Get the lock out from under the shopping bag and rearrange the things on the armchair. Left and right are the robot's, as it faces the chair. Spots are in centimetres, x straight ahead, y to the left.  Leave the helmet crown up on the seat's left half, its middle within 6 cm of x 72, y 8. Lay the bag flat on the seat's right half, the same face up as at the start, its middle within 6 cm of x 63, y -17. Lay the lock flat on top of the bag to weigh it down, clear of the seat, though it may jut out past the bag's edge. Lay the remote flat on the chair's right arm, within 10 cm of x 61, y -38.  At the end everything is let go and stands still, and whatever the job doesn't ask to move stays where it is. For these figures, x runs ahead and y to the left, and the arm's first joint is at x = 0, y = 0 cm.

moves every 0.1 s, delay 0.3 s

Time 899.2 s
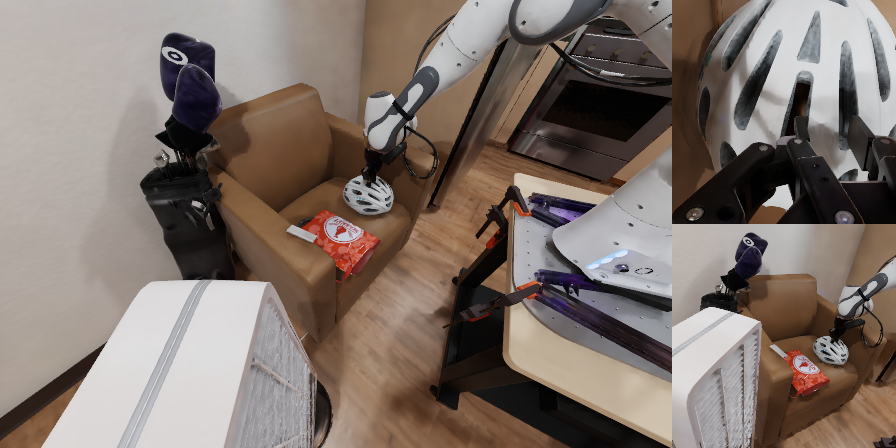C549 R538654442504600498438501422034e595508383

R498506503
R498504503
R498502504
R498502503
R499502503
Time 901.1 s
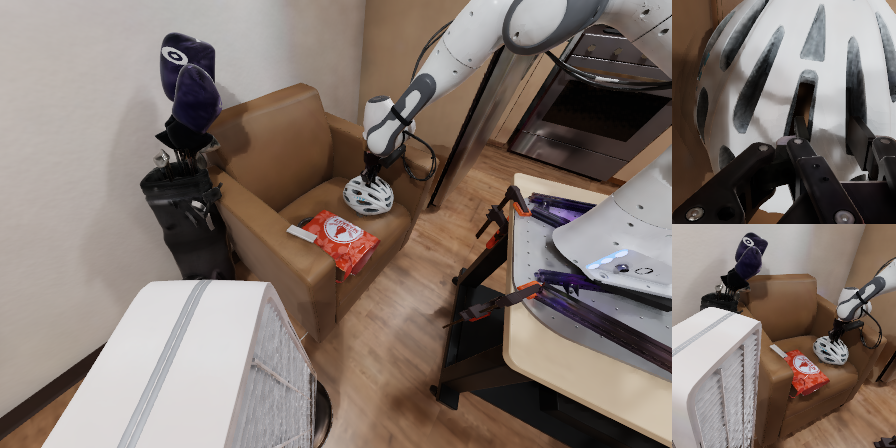C549 R537656443505600499437502422032e594510383

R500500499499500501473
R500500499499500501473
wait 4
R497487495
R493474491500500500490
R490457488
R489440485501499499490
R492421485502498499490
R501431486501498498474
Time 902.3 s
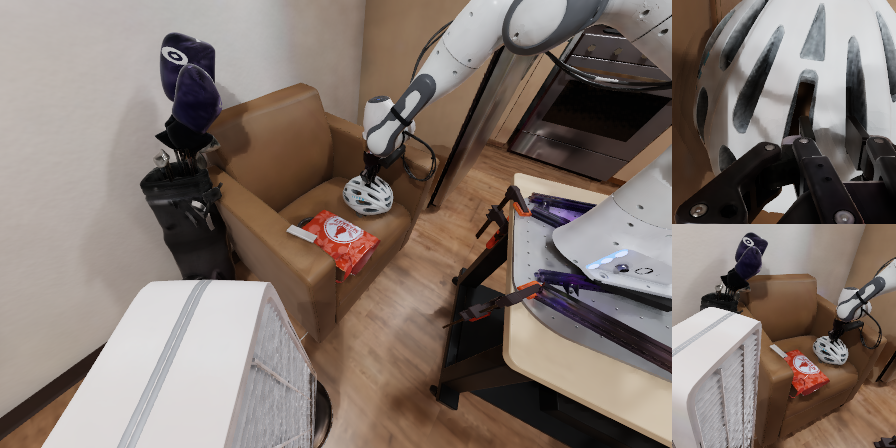C549 R536656443504600500437503422027e594509382

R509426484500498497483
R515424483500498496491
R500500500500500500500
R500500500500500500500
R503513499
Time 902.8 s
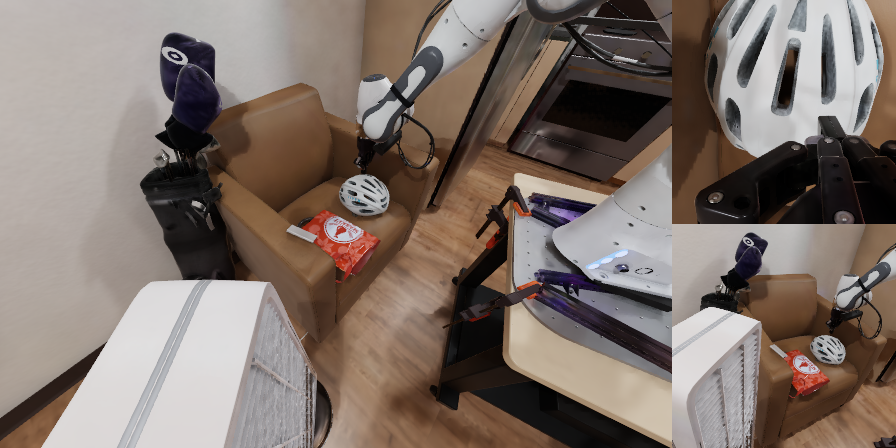C549 R528638442501600505439505421001e593499378

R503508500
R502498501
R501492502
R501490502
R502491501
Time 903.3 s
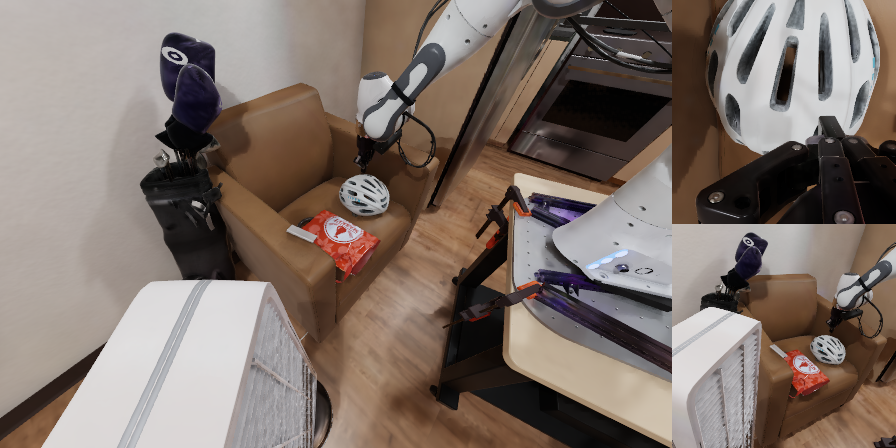C549 R527638441501600506439505421000e593497377

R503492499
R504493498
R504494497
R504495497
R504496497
